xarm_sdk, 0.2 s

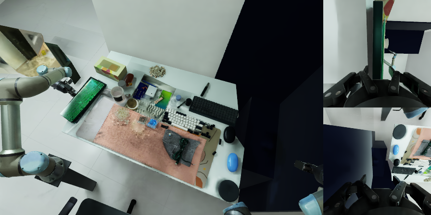R 367 -652 441, 48 -3 -88, 0 100 -4, 88. L 529 716 19, -16 -99 0, 1 0 100, 70. Camera -6 -126 1307, 44 15 -88, 33 -94 0
right.set_servo_cartesian([367.4, -651.9, 441.2, -177.4, 28.7, -178.6])
right.set_gripper_position(850)
left.set_servo_cartesian([528.9, 716.3, 18.6, 89.9, 0.4, -9.3])
left.set_gripper_position(681)

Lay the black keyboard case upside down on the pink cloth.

left.set_servo_cartesian([528.9, 716.2, 18.5, 90.1, -0.2, -9.3])
left.set_gripper_position(271)
